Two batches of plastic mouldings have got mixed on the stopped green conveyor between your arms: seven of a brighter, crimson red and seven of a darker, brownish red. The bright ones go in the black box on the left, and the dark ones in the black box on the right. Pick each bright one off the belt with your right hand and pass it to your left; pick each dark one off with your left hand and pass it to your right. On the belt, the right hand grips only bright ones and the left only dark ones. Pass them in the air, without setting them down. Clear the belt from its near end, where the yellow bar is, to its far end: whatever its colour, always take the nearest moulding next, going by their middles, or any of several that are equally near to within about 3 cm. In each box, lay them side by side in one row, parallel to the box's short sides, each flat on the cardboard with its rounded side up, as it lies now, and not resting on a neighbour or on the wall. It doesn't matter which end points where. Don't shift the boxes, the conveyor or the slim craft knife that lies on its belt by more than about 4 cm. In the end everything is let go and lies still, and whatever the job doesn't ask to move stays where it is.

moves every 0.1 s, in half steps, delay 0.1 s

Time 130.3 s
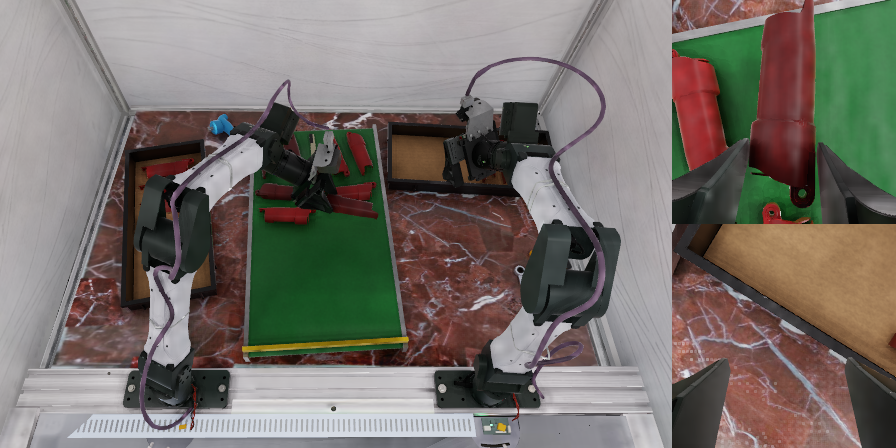C559 R566701408461567563585499553073 L500708389585550484482499402040

R357480384498416503500 L512486474496510495490
R358488382496418505500 L513486475494508495490
R358490382496418505500 L513486475494508495490
R364498387495424506500 L512486477494508495490
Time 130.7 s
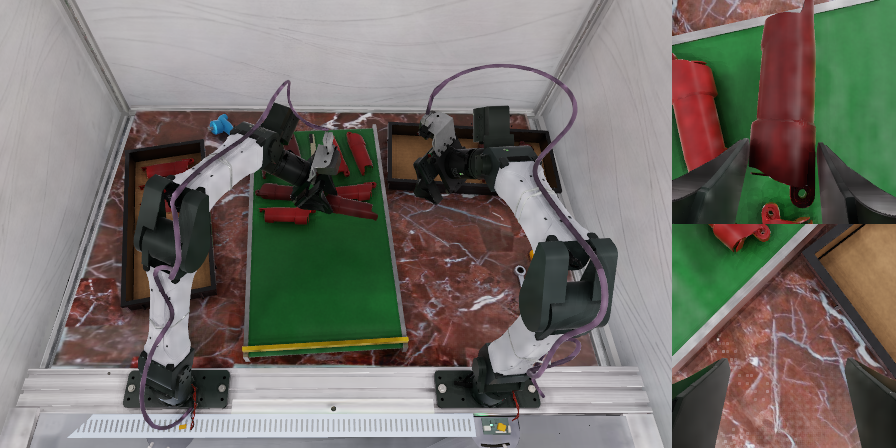C559 R546698396441566545560499580073 L500708389585550484481500402040

R370502393495428506500 L512486477494508495490
R385516417495444506500 L512486477494508495490
R398532436495456506500 L512488477494508495490
R420544460494472505500 L512490477494508495490
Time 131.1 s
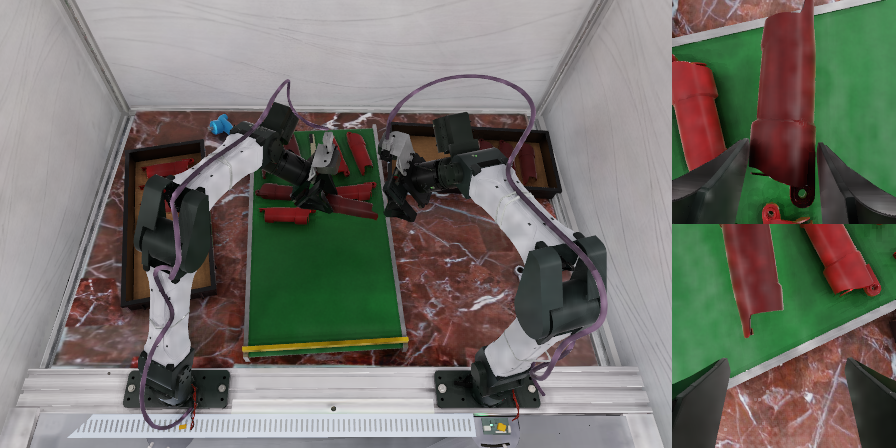C559 R527699385429566526533498594073 L500707389585550483481500402040

R435552478495482504500 L512490477494508495490
R452538488496488505500 L512490477494508495490
R464522491498492506500 L512488477494508495490
R476508492499494504500 L512488477495506496490
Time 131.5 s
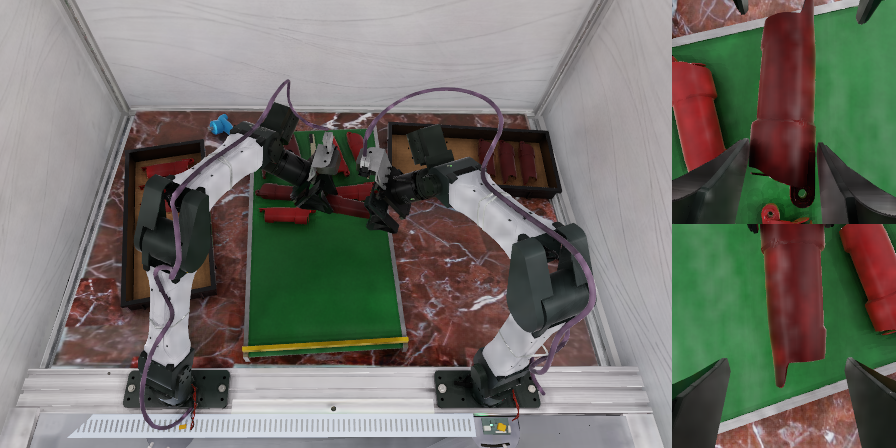C559 R519707382427566519525500597073 L500707389585550483480500402040

R483504490498496503500 L512488477495506496490
R486504485494494501500 L512488477495506496490
R488506482493494503500 L511488478495506496490
R490508480493494500500 L511488478495506496490
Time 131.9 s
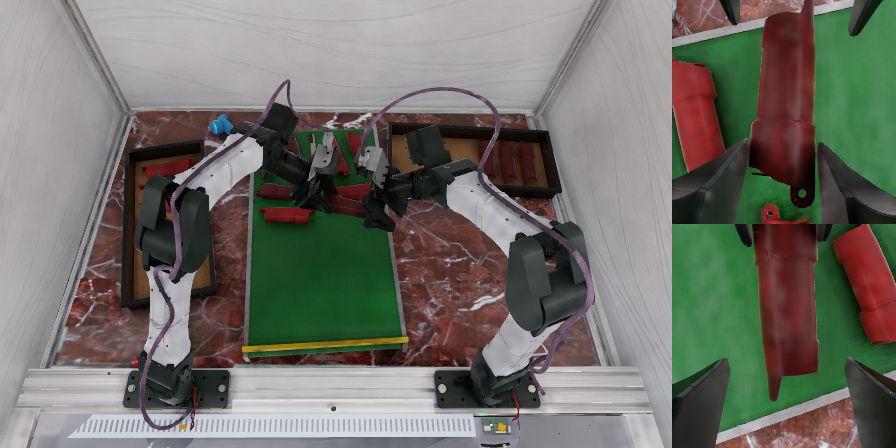C559 R518707383426564520525498597073 L500707389585550483480500402040

R490506480493494500500 L512488477495506496490
R490506480493494500500 L512490477495506496490
R490504480494494501500 L512488477495506496490
R490504480494494501500 L511488478495506496490
R490504480493494500500 L511488478495506496490
R490506480493494500500 L511488478495506496490
R490504480493494500500 L511488478495506496490
R490504480493494500500 L512488477495506496490
R490504480494494501500 L510490480495506496490
R490504480494494501500 L507490483495504496490
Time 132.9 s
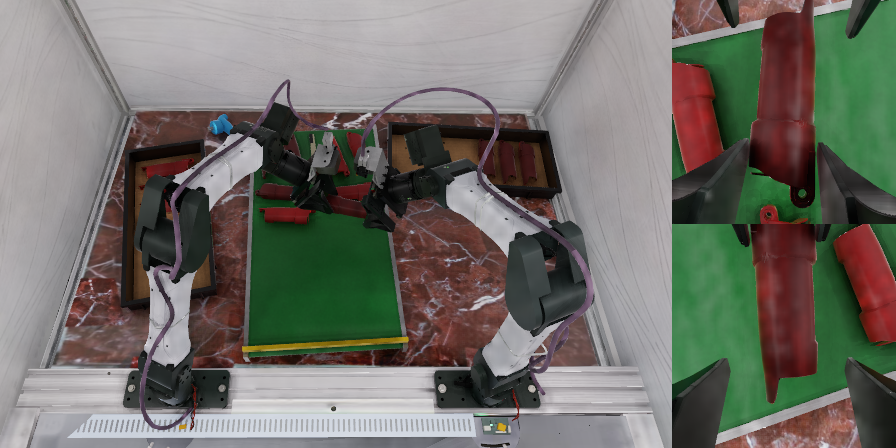C559 R518707383426565520525498597073 L500707388585549482480499402040

R490504480493494500500 L506490485497504498490
R490504480493494500500 L507492487
R490504480493494500500 L507492487
R490504480493494500500 L507492487
R490504480493494500500 L507492487
R491504481494496501500 L504492488
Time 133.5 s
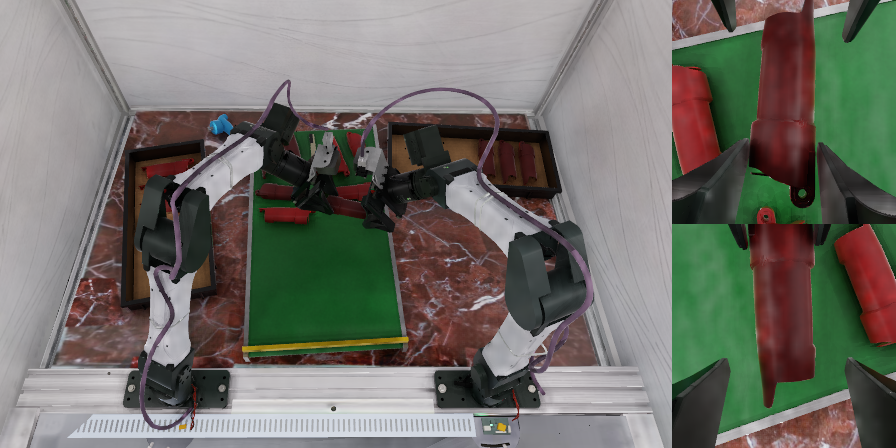C559 R517707383426565520525499597073 L501707388585549482480499402040

R495502486494496501500 L504492491
R497500490 L502492494
R499500492 L501492496
R499500492 L502492497
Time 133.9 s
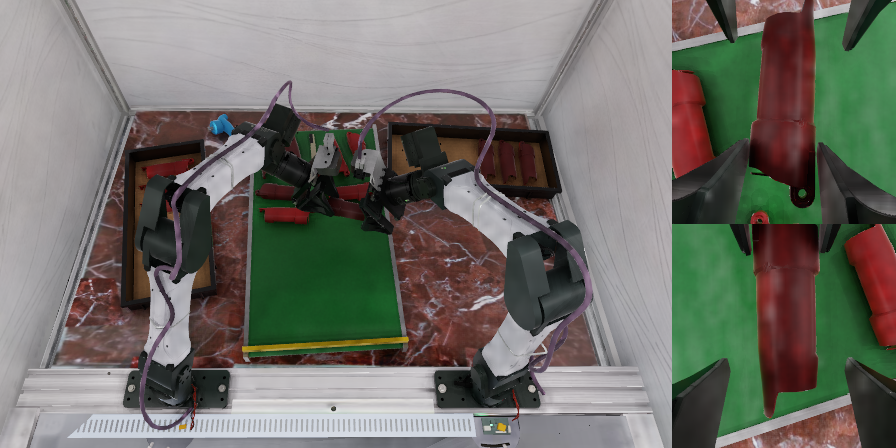C559 R517707382426565518524500597073 L501707387585548480479497402040

R497498493 L501492498
R497500498497500500487 L501496498
R496502502500500500487 L500498500
R496502502500500500460
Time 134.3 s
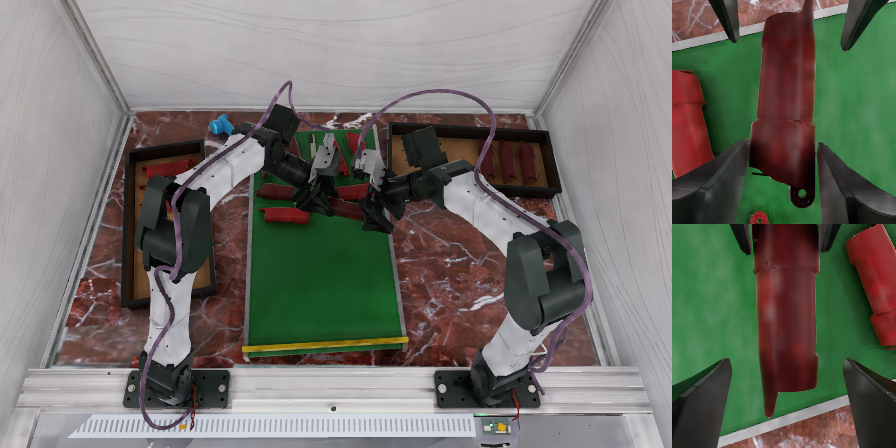C559 R517708382427565518524500597066 L501707387585548480479497402040

R498500503500500500460
R498496503500500500464
R498496503499500502480
R498496503499500502480
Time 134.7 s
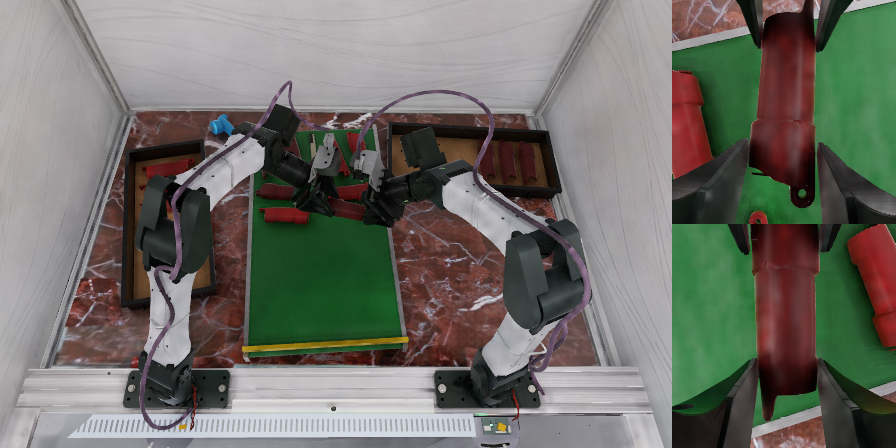C559 R516708382427566518524500597036 L501707387585548480479497402040

R498496503499500502480
R498496503 L502498501500500500525
R498496503 L502498501500500500525
R498496503 L502498501500500500522
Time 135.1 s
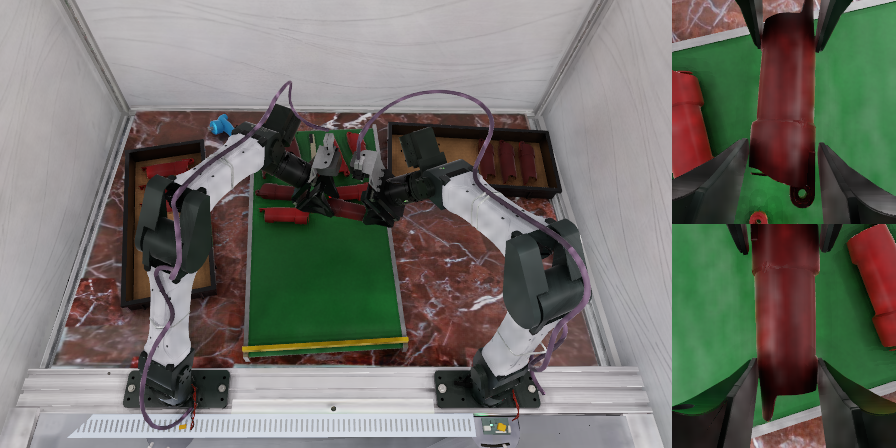C559 R516709382427566517524501597036 L501707387585548480478497402052

R499490502
R499486502
R500490500
R498490499
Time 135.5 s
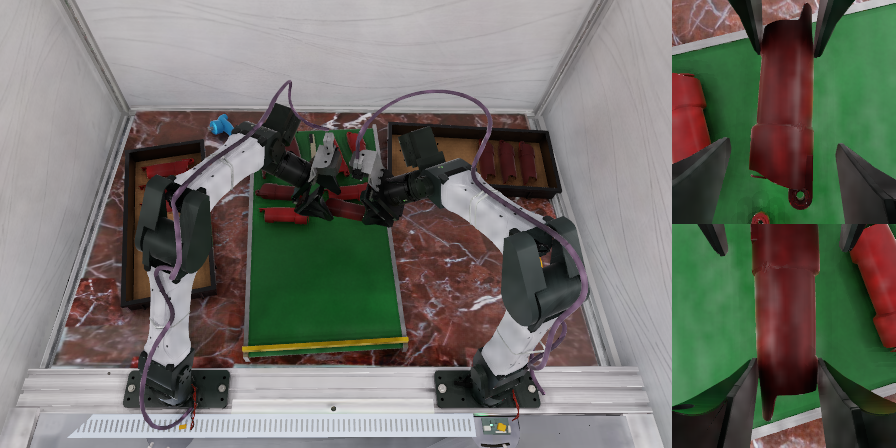C559 R516709382427566517524501597036 L501706387586548480478498402064

R498490499 L483500503
R498490499 L468498507
R514486495 L427490512499494504500
R529482491 L389484521499486504500
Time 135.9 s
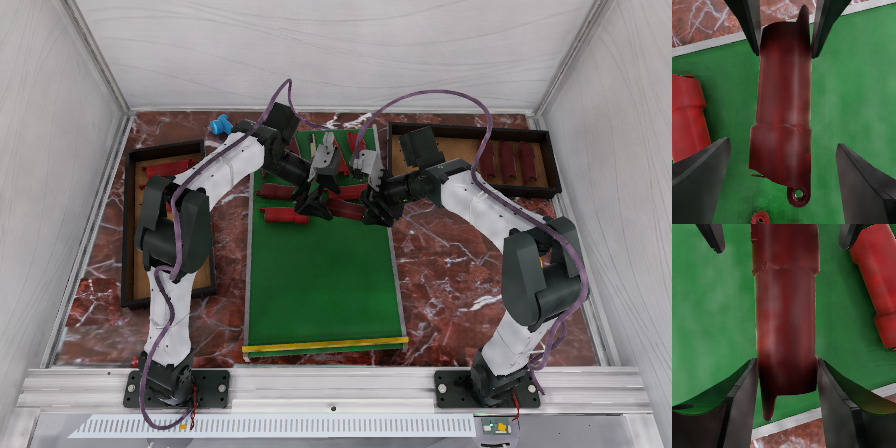C559 R516709382427566517524501597036 L501705387585548480477499403064

R565474510503514502490 L364482518499462514510
R596464528506528502490 L361472508501444523510
R622460553507548500490 L380464492501430533507
R628468565504560501490 L397456502506420539500
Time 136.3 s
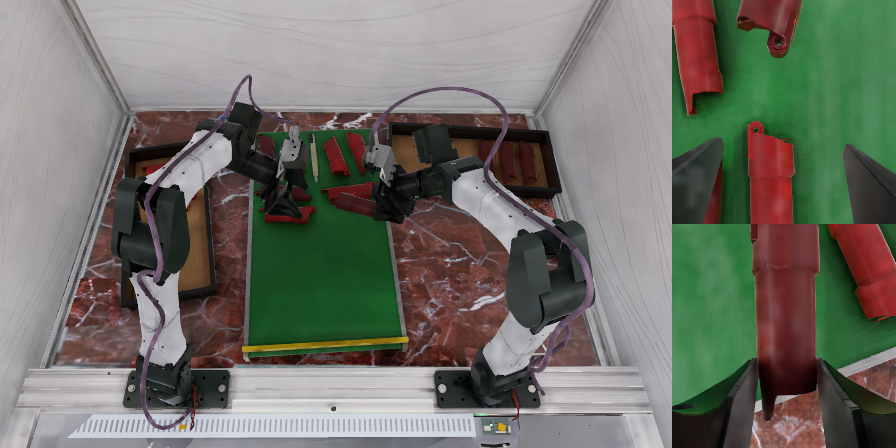C559 R525706385428566523532502595036 L482705388585552492494493400074

R625482573501570498490 L404470517502412541500
R625492583501576498490 L396492524494404543500
R625492593504580498490 L390504526487400542500
R627490601507582497490 L385506526484396543500
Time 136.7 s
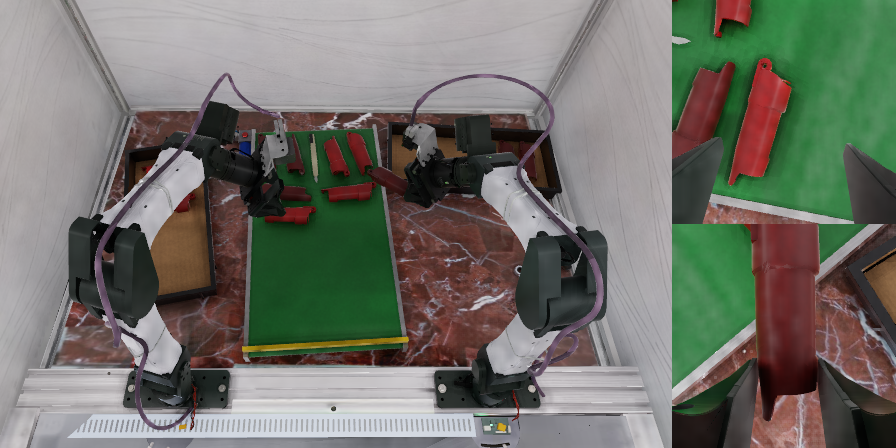C559 R543704396439566544560503580036 L471697385573566519528496404074

R627494607507584497490 L384502520481394540500
R629496615506586495490 L382498513479394539500
R631498619508586496490 L382496506474394536500
R632496618509588494490 L380490502471394533500
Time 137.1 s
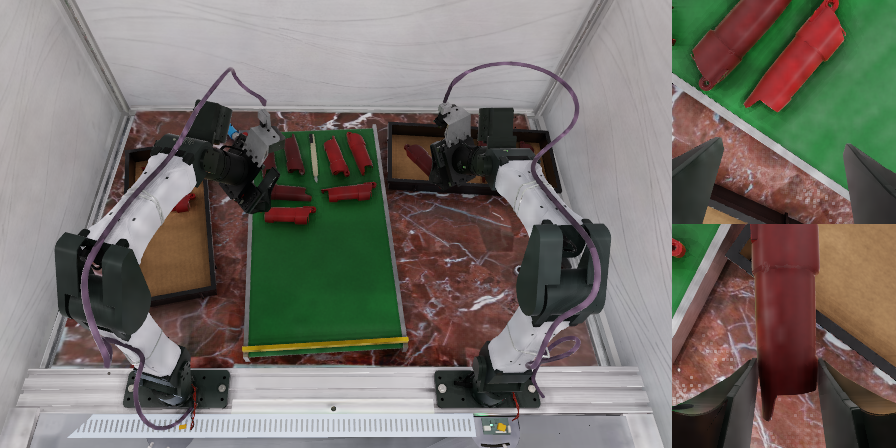C559 R559705409460568562586503552036 L460697386549580536565494425074

R634504614509588494490 L380482502471394531500
R635512610510590493490 L378490498467394528500
R618530593510578493490 L380506492461394523500
R602546574512566494490 L381512483458396521500
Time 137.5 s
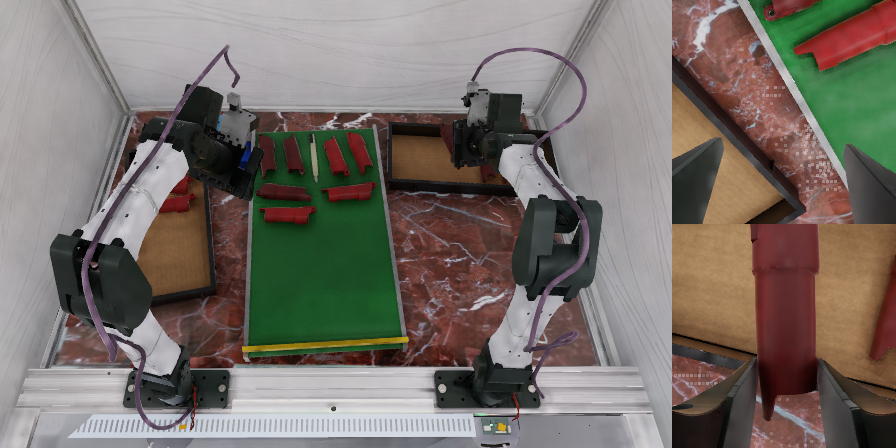C559 R575708424487569571599502516036 L447693387523588540591494460074

R572542547512544494490 L392510479460406518500
R553530533514530495490 L403504477464414516500
R537506524515518493490 L422504478473434513500
R531498515512514494490 L438504480481448513500
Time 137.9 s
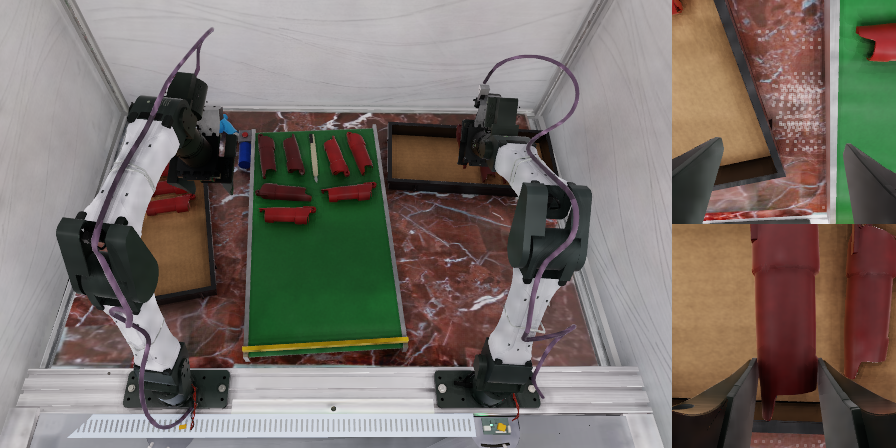C559 R582717430501569572600501498036 L436693386507596529600493500074

R529500508509512494490 L453506483488466513500
R528504506506510495490 L463504490492476514500
R526506504505510494490 L465504497495484514500
R526506502505508494490 L466506503498486513500
